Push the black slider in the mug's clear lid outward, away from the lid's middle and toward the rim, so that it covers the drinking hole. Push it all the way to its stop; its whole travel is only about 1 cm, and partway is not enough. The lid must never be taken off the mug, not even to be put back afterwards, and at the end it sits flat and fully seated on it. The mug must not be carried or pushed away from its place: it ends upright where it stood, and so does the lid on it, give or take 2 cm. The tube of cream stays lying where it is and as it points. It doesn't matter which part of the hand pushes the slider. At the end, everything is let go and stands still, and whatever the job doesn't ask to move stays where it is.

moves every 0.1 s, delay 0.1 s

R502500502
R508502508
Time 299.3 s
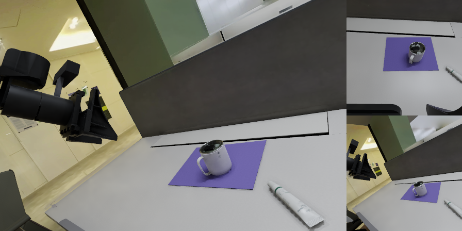C512 R450520360547564561580498441074

R518504518499501501500
R529511528498502502500
R539522536497503503500
R545531540496503504500
R550538543496504504500
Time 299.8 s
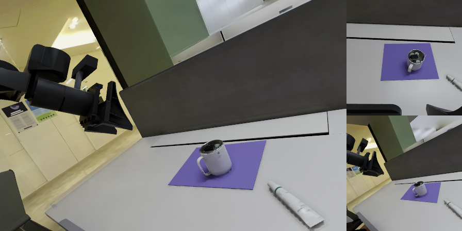C512 R462522372549563560579498439074

R554545544497504504500
R555553542497504504500
R554561538496504505500
R550566534496504505500
R545568529497504505500
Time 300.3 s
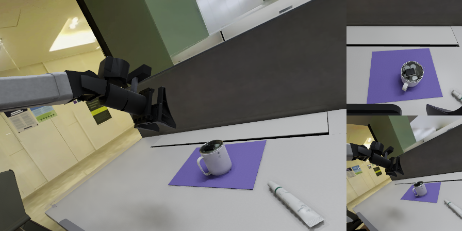C512 R485540391550566556576498435074

R539566523497503504500
R532561517498503504500
R524551511498502504500
R515538506498502504500
R507525503499501503500
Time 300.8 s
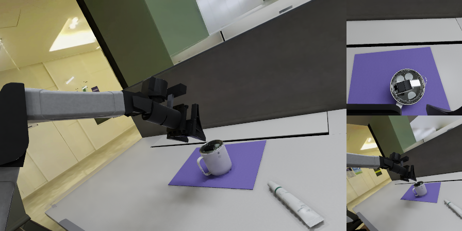C512 R498559398551568553574498432074

R503516502
R501513501
R500514499499500503500
R500515499498500503500
R500515499498500503500
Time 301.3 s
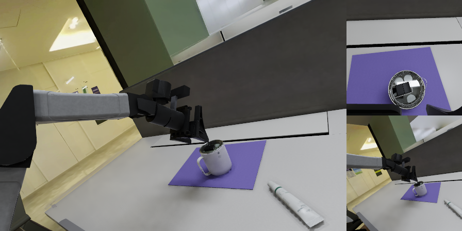C512 R499560399551567553573499432074

R500515499498501503500
R499513497498501503500
R499507498
R500502498
hold
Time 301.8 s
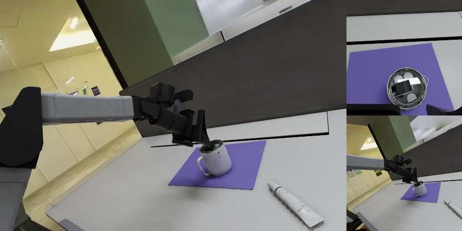C512 R499564399550570552573499431074

hold
hold
hold
R504501508500500500460
R508501515500499500460
R511504521500499499460
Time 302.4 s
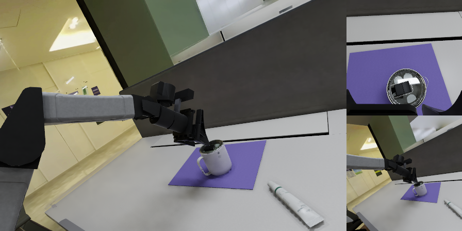C512 R500564400549570552573499431048

R510506522500499500462
R506509517500500500483
R503511512
R499511507
R497510506
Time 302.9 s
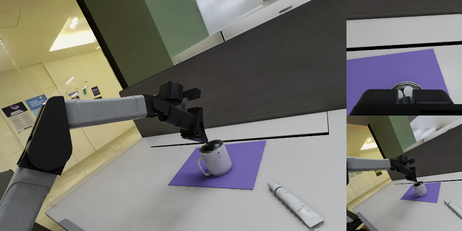C512 R505567405549570552572500431000

R497508506
R496508506
R495511504
R494514503
R493516502
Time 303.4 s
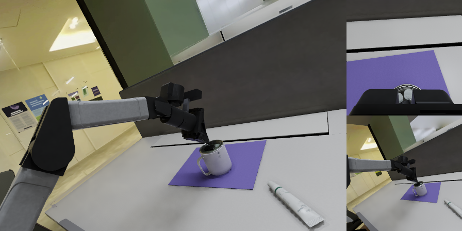C512 R506567406550568553572500431000

R492518501
R491520499497499502500
R490521498496499502500
R488525496495499503500
R487528495495499504500
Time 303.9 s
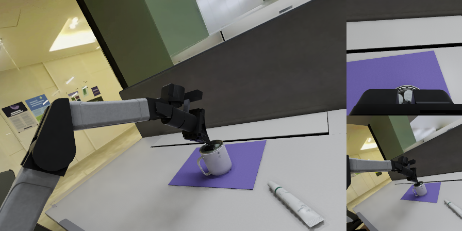C512 R506568406550568553572500431000

R487527496495499504500
R487526496495499504500
R487525495495499504500
R487528494494499504500
R486530493494499505500
R485533492493499505500
R484535491492499506500
R484535491492499506500
R484535491492499506500
R484535491493499506500
R484535491493499506500
R484535491492499506500
R484535491492499506500
R485534491493499506500
R484534492493499506500
R485534492493499506500
R480534494493499506500
R476534497493499506500
R473534499493499506500
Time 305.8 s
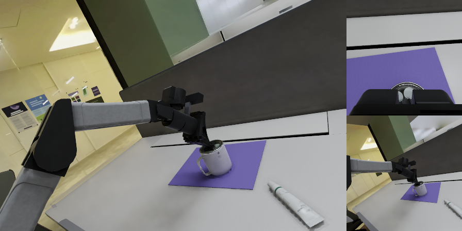C512 R505571406550569552572500431000

R472534499493499506500
R473534499493499506500
R474534499494499507500
R473534500494498507500
R471534501494498508500
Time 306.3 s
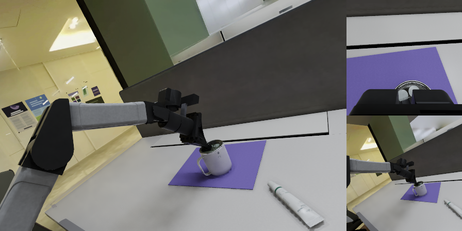C512 R503571407552569550571497430000

R470534502494497508500
R471533502495497509500
R471533502496496509500
R472533502496496509500
R471534501495496509500
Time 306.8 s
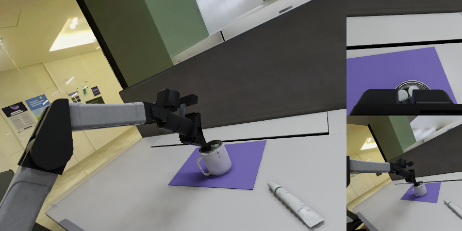C512 R503570407554569549570496429000

R471534501495496509500
R472534501495496509500
R472534501496495510500
R472533501496495510500
R472534501496495510500
R480522502497497507500
R488511502499498504500
R496499503501499501500
R503489504502500498500
R505475507505500496500
R507460510508499494500
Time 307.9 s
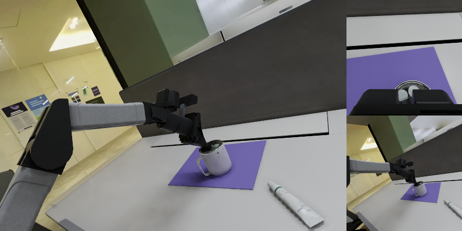C512 R503570407554569548570495428000

R506449510509499493500
R506438510510499492500
R503433507509498493500
R501427505508497495500
R503428507509498494537
R508428511512498491537
R501428502511498492529
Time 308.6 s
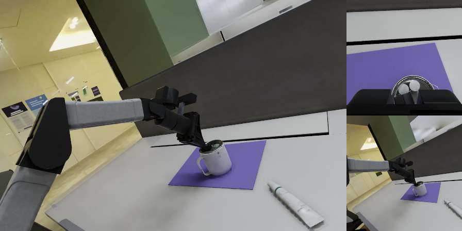C512 R501569406551572547571496429019

R495428494509497494507
R491431489507497496500
R494438493507497495500
R490442488506496496536
R485443480503495498536
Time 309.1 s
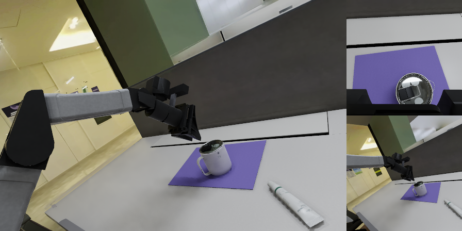C512 R496559403549572550572499431044

R489446484504496497523
R500446494507497494500
R505452499508499493500
R505459499507499494500
R505460499506499494500
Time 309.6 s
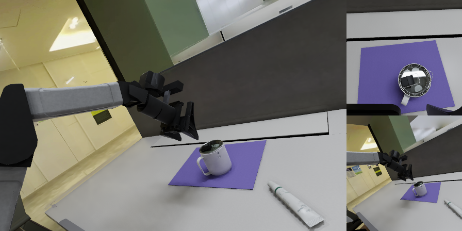C512 R492555399544575549574500433074

R505460499506499493500
R505462500506499493500
R504468501505500494500
R503480501504500496500
R502494502
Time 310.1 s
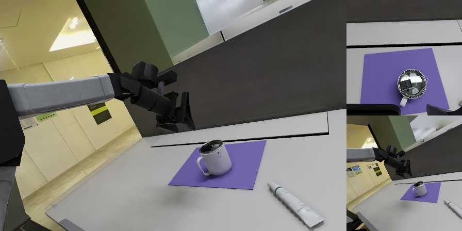C512 R493544399548569554575500434074

R501503501
R500505500
R500505500
R500505500
R500505500
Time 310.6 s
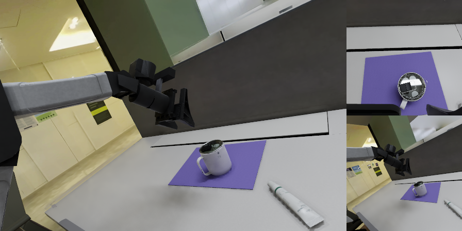C512 R493544399549569554575499434074

R500505499
R500505499
R500505499
R500504500
R500503500
R500503500
